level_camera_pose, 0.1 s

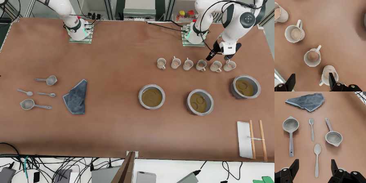R -940 848 369, 60 78 -21, -30 -3 -95, 69. L 509 822 546, 5 99 11, -66 12 -74, 71. Camera 1037, 0 95 32, 100 0 0
R265712342560578479470497405069 L627705387505599511434512426071

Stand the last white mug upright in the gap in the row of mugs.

done
